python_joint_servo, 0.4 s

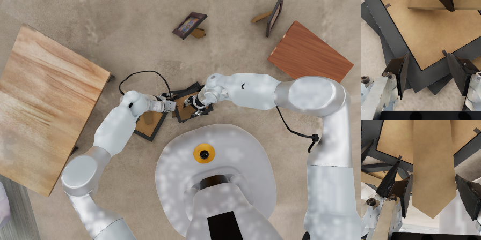R joints 8 71 -102 72 -146 -10 29, 285 13 101, -31 48 -82, -85 -53 1, 52. L joints 2 -64 88 -58 -25 -16 38, 338 58 60, -25 -49 -83, -89 46 0, 46. Camera 467 -19 1162, -20 8 -98, -31 -95 -1
right.servo_j([0.147, 1.231, -1.787, 1.261, -2.552, -0.167, 0.507])
right.gripper.move(0.052)
left.servo_j([0.032, -1.112, 1.540, -1.020, -0.431, -0.276, 0.663])
left.gripper.move(0.046)

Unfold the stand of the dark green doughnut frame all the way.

right.servo_j([0.151, 1.231, -1.789, 1.262, -2.553, -0.167, 0.510])
right.gripper.move(0.070)
left.servo_j([0.039, -1.109, 1.551, -1.018, -0.423, -0.257, 0.660])
